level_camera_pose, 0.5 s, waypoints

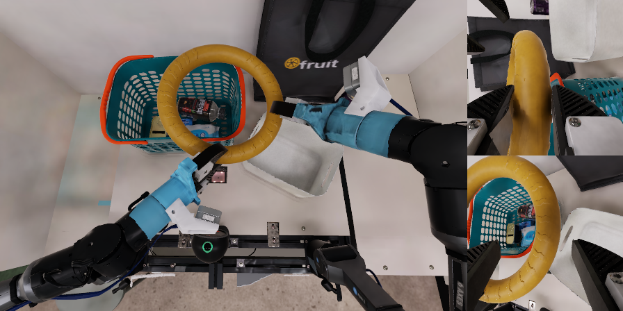R 118 381 197, -50 68 54, 82 58 3, 77. L -34 419 118, 62 36 70, -23 93 -27, 37. Camera 692, 0 96 27, 100 0 0
R529595299450568554582558503077 L491605279562536570477593473037

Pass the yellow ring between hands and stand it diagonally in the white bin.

R529595299450568554582558503076 L491601280563532571477595477000
